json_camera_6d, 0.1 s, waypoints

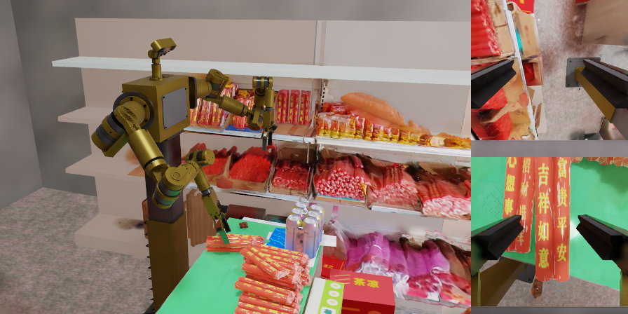R -32 340 1762, 38 87 31, -5 35 -94, 77. L 179 -48 2353, -2 94 33, -35 30 -89, 91. Camera 984, 0 -94 -34
{"right": {"position": [-0.032, 0.340, 1.762], "rotation": [0.925, -0.338, -0.176, -0.051, 0.349, -0.936], "gripper": 0.077}, "left": {"position": [0.179, -0.048, 2.353], "rotation": [0.936, 0.133, -0.327, -0.352, 0.299, -0.887], "gripper": 0.091}}

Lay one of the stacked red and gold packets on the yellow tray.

{"right": {"position": [-0.035, 0.347, 1.764], "rotation": [0.928, -0.326, -0.180, -0.062, 0.340, -0.938], "gripper": 0.077}, "left": {"position": [0.178, -0.047, 2.353], "rotation": [0.935, 0.134, -0.327, -0.353, 0.299, -0.886], "gripper": 0.091}}
